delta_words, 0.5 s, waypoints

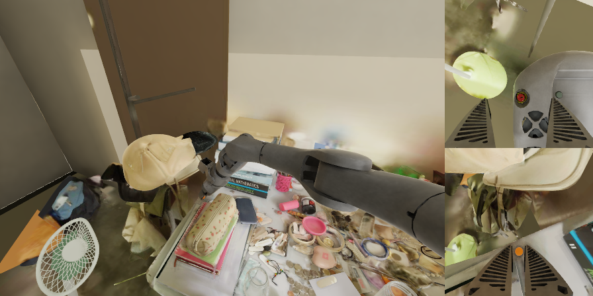R -88 623 614, -37 87 34, 67 0 74, 24. L -228 901 114, -1 98 18, 100 0 1, 119. Base. Camera 645, 0 51 86, 100 0 0

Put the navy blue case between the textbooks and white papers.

R right 19 up 33 near 14 tipaway 0 open 27 L down 1 near 1 tipaway 0 open 1 B500501500
